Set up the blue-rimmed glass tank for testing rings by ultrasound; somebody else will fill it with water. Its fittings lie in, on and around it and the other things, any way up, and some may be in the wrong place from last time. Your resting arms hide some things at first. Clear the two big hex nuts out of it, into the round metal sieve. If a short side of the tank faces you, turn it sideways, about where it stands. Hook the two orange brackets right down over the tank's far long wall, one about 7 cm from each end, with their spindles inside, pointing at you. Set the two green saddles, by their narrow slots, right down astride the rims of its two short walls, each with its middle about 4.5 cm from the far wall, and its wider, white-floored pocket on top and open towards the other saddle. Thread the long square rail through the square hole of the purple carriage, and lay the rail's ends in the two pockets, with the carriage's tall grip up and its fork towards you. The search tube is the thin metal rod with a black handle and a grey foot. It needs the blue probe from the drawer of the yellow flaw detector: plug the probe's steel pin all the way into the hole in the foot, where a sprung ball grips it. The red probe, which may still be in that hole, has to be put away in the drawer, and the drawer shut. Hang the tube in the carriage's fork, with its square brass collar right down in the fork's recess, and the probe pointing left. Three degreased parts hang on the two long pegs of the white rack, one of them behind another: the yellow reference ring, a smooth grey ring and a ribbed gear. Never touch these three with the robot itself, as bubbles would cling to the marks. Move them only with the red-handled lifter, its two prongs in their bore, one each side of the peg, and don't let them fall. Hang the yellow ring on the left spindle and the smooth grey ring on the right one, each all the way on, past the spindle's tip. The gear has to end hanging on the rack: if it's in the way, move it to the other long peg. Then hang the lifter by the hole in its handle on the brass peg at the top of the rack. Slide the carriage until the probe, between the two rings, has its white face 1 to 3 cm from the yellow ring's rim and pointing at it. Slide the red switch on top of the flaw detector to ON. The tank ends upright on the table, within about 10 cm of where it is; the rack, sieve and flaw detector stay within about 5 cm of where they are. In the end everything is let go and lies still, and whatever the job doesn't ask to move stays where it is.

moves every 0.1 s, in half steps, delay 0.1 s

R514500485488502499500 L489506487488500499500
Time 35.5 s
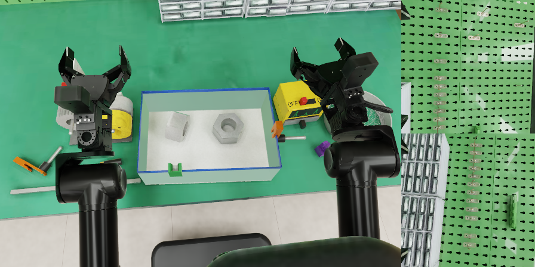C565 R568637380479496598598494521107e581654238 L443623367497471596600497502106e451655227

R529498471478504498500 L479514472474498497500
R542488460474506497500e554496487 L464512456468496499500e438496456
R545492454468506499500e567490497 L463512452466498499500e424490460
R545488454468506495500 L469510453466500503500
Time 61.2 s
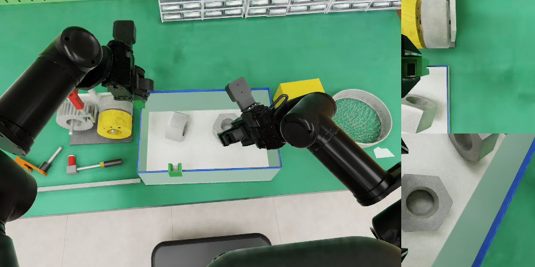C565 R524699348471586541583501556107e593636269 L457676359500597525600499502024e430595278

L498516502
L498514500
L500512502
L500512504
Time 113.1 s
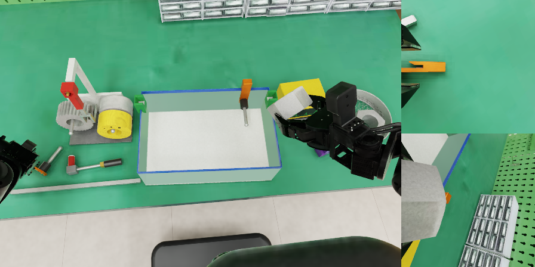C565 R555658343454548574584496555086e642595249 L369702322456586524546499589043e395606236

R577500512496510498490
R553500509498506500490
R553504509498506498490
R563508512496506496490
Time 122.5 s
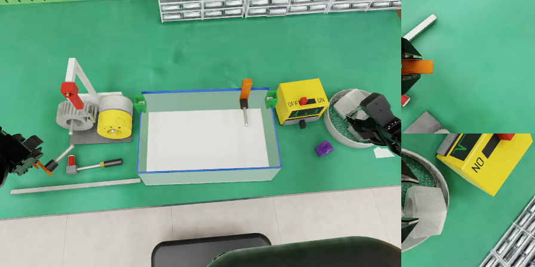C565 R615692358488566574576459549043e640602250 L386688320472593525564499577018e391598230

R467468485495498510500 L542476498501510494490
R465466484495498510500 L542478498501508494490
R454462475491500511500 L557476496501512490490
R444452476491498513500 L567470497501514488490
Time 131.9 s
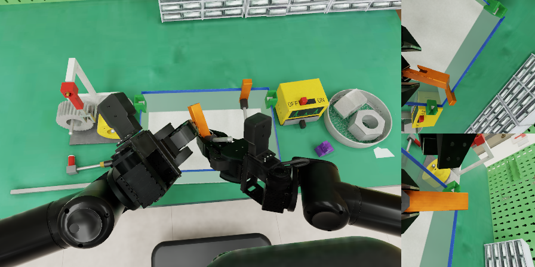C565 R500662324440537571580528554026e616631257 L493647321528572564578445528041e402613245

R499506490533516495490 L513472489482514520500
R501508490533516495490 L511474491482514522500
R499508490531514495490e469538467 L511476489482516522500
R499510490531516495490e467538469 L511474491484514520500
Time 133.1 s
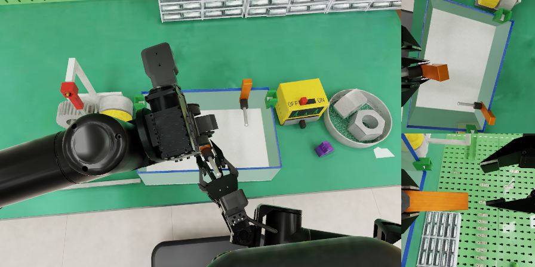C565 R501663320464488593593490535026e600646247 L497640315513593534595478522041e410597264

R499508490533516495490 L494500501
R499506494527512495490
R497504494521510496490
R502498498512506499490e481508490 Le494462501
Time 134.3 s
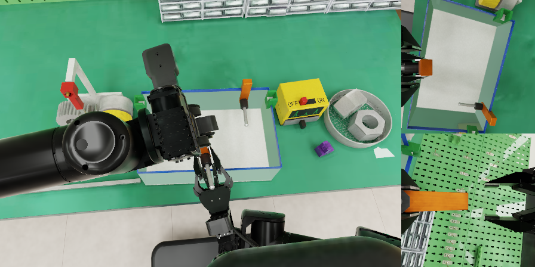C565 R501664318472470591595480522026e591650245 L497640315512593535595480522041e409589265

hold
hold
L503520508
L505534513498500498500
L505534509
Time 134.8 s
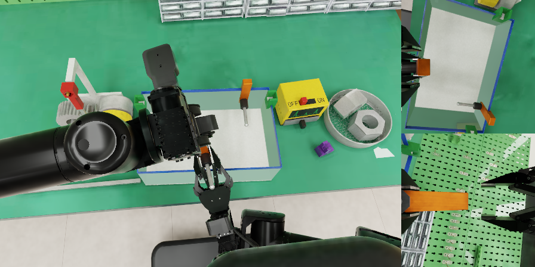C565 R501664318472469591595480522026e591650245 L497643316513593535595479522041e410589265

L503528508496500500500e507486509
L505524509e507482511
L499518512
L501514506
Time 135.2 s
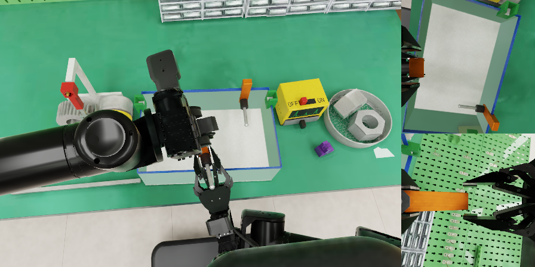C565 R501664318472469591595480522026e591650245 L497647318513593533595479523041e411588266

L504514504
L506514505e507490507
L504516504e507486507
L501514506
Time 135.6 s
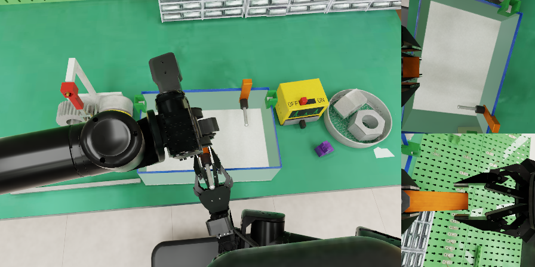C565 R501664318472469591595480522026e591650245 L498651319513593533595479523041e412588267

L501512506
L502506504
hold
L502502500500502500460
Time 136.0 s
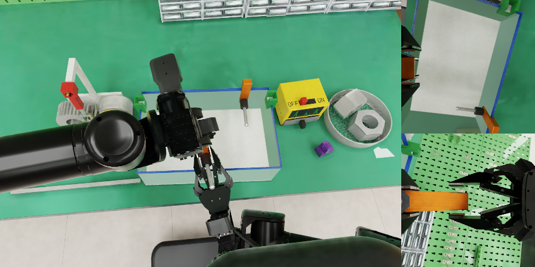C565 R501664318472469591595480522026e591650245 L498651319513593533595479523041e412587267

L502502500500502500460
L500500500500500500471
L500500500500500500474
L500500500500500500474
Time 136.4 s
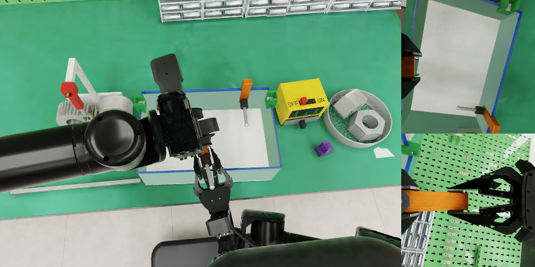C565 R501664318472470591595479522026e591650245 L498652319513593533595479522026e412587267

L500500500500500500474
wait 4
R500500500500500500516
R500500500500500500516
R500500500500500500514
hold
hold
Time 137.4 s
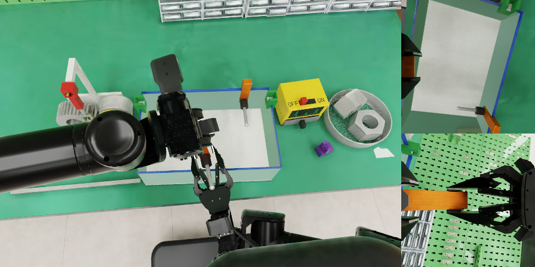C565 R501664318473469591595480522041e591650245 L498652319513593533595479522026e412587267

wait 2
R507510473
R516520445
R516526443
R526522446495496493514
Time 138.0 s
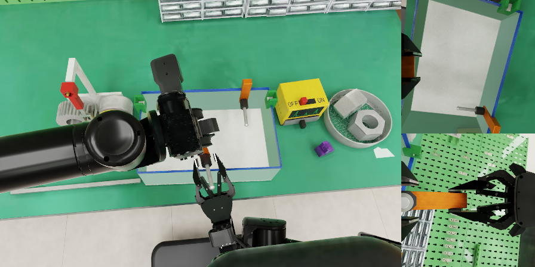C565 R503666311473469591595480522041e594650241 L498652319513593533595479522026e412587267

R536516443491494487514e561492452
R538518446491494485509e561490450 Le504484504
R545514452486494480500 L487510525502502504490e505484507
R549508457483490472500 L475520550505506509490
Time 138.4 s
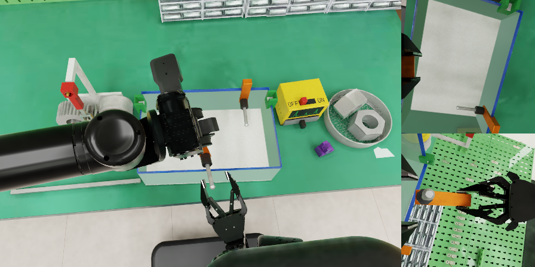C565 R509669301466479591592471528054e605647234 L497652321513593534596480521026e413586268

R541504468488492481500 L477518544505502507490
R535504471490494483500 L477520544503502506490
R535506471488492479500 L476524554505506507490
R539504470486490478500 L468526561507504507490
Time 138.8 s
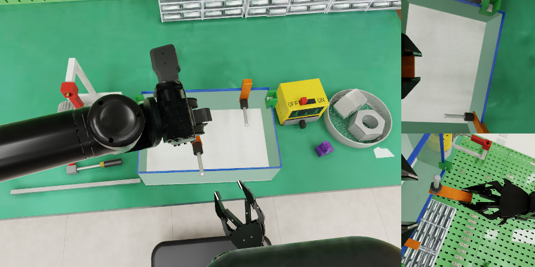C565 R517669295458492590585461536054e618640232 L493656332509592537597483517026e415586269

R541506476486492478500 L468526559505504507490
R540508480486492478500 L468526561505504509490
R540508484488490479500 L470524561507504509490
R539508490488490477500 L470524561507504509490
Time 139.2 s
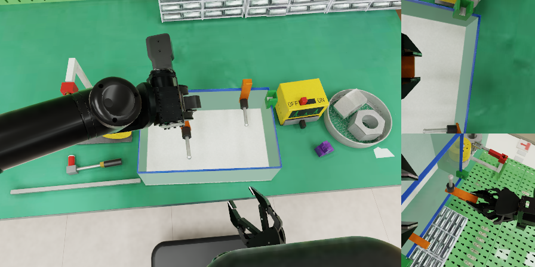C565 R524670291452508588575452545054e629630231 L486661345506591542599488512026e418586272

R541510496486492476500 L468526561505506509490e521514514
R538506502488492479500 L468524559505506507490e523514514
R539506508488492479500 L472526559506504505490
R539508512488492477500 L472524561507504509490
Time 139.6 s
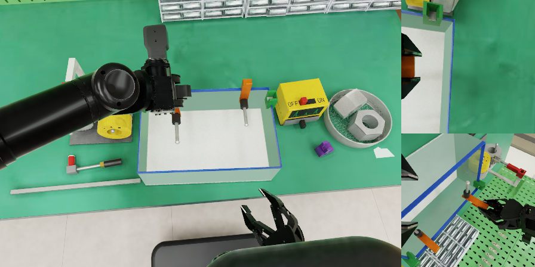C565 R532673290449525583564446555054e636620232 L480666357503589546600493507026e422588275

R539508516490492477500 L470526557505504509490
R544510525487490475500 L473524552505504507490
R551514533483488470500 L471524551505502507490
R556512544485488468500 L483516528
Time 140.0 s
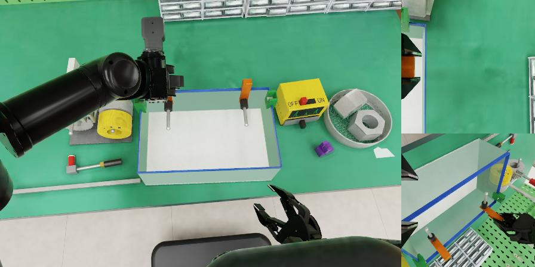C565 R540677293449544574548443567054e641610235 L475671369500586550600498503026e428588278

R555512548485488466500 L493506507
R555512550485488466500
R553508550485488468500
R553510548485488468500
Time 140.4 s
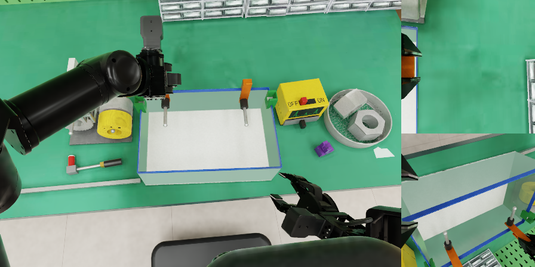C565 R551681301456565561526444579054e644602239 L474672370499586550600499504026e430589279

R553510550485488468500
R555512552487490469500
R553510552487490469500
R549512549485488468500
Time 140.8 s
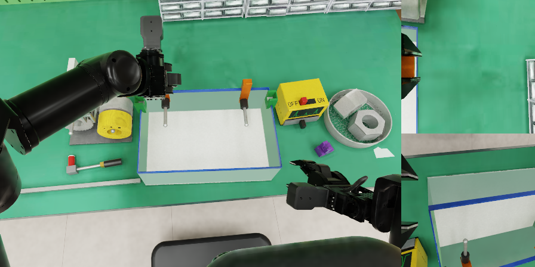C565 R562685309468582548506451587054e643600243 L474671370499586550600499504026e430589279

R549512549485488470500
R551514547485488470500
R553516548483488468500
R551516547483488468500e478522536
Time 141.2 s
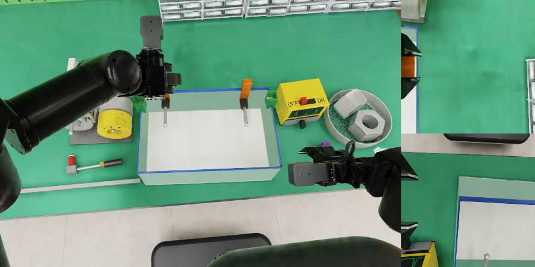C565 R573689317485593533487465593054e640602249 L474671370499586550600499504026e430589279

R547514549485488468500e476522538
R550518545485490468500
R546516543485490470500
R529508531492494483500
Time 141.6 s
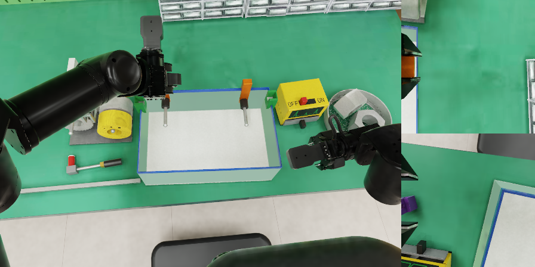C565 R584693325505598520472482594054e635606256 L474671370499586550600499504026e430589279

R523506527493494485500
R528510521490494483500
R526508523491494485500
R522506520493494487500
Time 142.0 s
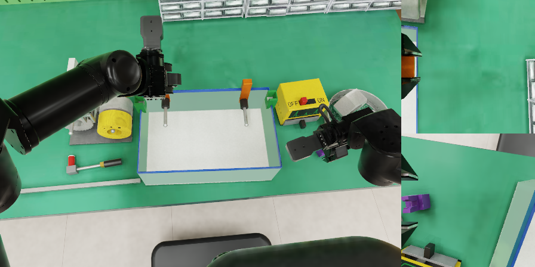C565 R589694330514598515466491594054e632606261 L474671370499586550600499504026e430589279

R515504514497498492500
R511502509497498494500
R513504507495498491500
R513504511497498492500
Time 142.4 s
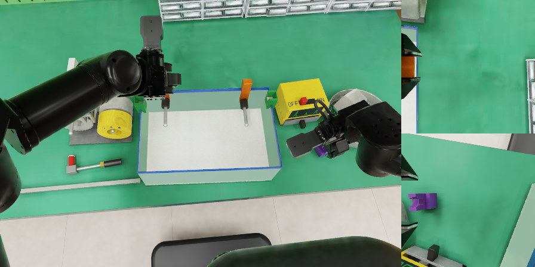C565 R591695332520597512464496593054e630607264 L474671370499586550600499504026e430589279

R511504509497498494500
R513504509495498493500
R511502507497498494500
R506500505
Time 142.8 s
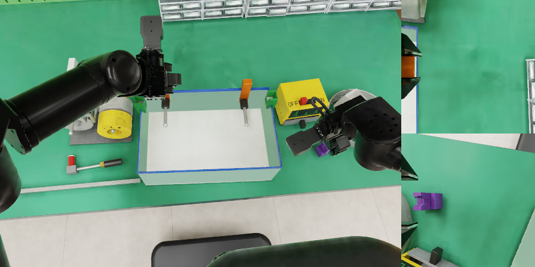C565 R593696333524597510462500593054e629607266 L474671370499586550600499504026e430589279

hold
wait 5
L499512510
L498522518
L497522510
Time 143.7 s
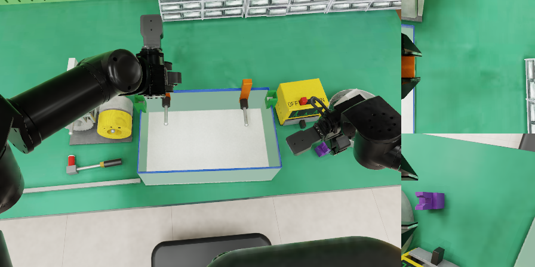C565 R594696334524597510462500593054e628607266 L474673372500586551600498504026e431589279

L498522502
L498520502
L498518502
L498516502
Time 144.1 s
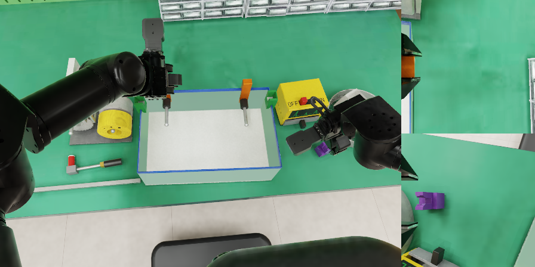C565 R594696334524597510462500593054e628607266 L474677372500587550600498503026e434591280

L498516502
L498514502
L498512502
L498514502
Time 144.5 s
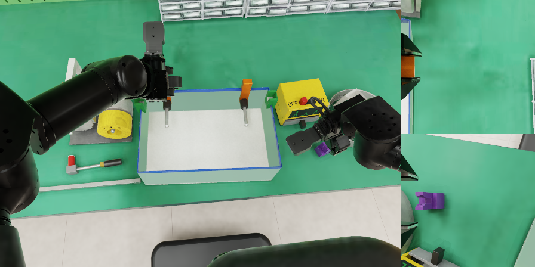C565 R594696334524597510462500593054e628607266 L474679373500587550600498503026e435592280

L498510502
L498504500
hold
hold
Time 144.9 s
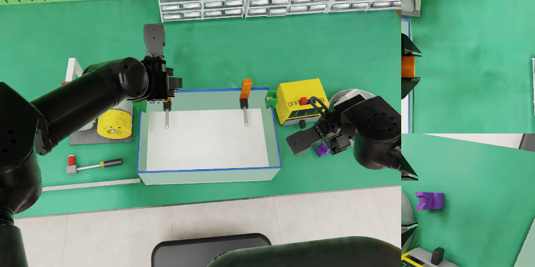C565 R594696334524597510462500593054e628607266 L474680373500587550600498504026e435593280

R502500502501512506500 L498500502500500500520
R502500504505522511500 L498500502500500500520
R502500504507528513500 L497474486500500500517
R502500500505530515500 L501450468500500500505
R502500500503520510500 L502452476
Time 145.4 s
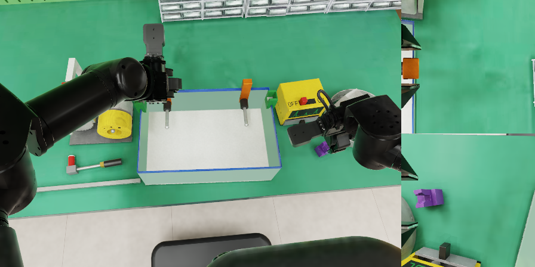C565 R594696335517598509481494598054e628608265 L473676370498587550600499504044e431591279

R504500502505520511500 L489462471498510500491
R502500502507526513500 L470464457494518503491
R504500500503522508500 L465470466496514504494
R502500498503522510500 L461486468495518506500
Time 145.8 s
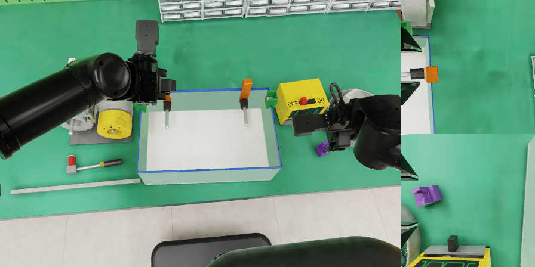C565 R594695335512599510496490599054e629609263 L470668363502588548600500496036e423585275

R500500502507526513500 L448500459491528507500
R500500500505520511500 L451500467493520505500
R502500500503522510500 L451504467493520507500e470496477
R504500502505528513500 L448512459491528507500e468496475
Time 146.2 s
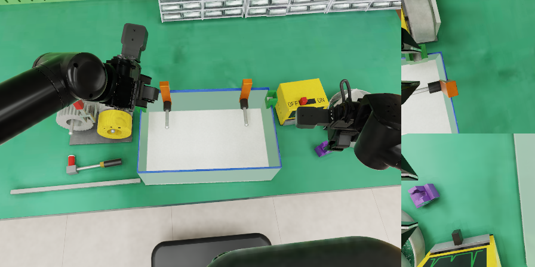C565 R594695336506599512514487598054e629611262 L461669356506590543597505477036e416582271

R502500502503520510500 L455510467492518503500
R498502500503520510500 L455510465493518505500
R500500502505526513500 L450516459491526507500
R500500500505522511500 L450518463491520507500
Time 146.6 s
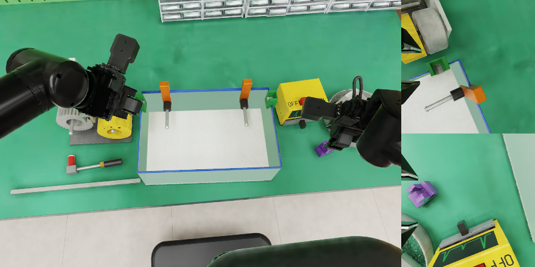C565 R595695337499599516534485593054e629613260 L450672348509593536591507458036e411580266

R500502500505520511500 L453520465493520507500
R498502500505524513500 L448524459491526507500
R500502500503522510500 L452524461491520505500
R498500500503522510500 L451524463491520505500
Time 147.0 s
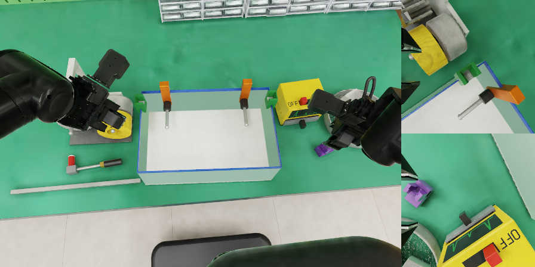C565 R595694338495598519548485587054e629616258 L441676342510594531583509445036e407579262

R500500502505526513500 L448528459491524507500
R500502500505522513500 L452526461493520507500
R500502498503522512500 L454526461491522505500e479510474
R500502500503524512500 L448528459491524507500e479510472
